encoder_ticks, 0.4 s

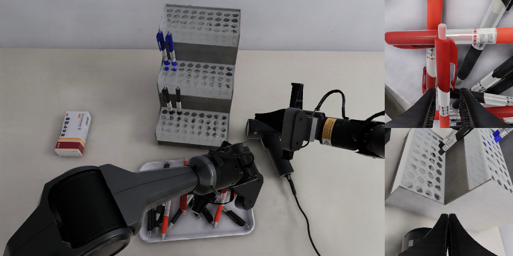R joints -1 113 -52 -83 -51 -6, 408 -126 131, 43 80 -42, 77 -8 64, 0. L joints -57 127 -88 20 62 45, 283 2 45, 23 24 -94, -91 40 -12, 23. Camera 12 5 718, 52 4 -85, 4 -100 -2
2033,3331,1456,1103,1466,1976,0,1400,3496,1048,2281,2752,2559,23

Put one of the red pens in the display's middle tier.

2033,3331,1456,1103,1466,1976,0,1407,3495,1056,2281,2738,2547,20
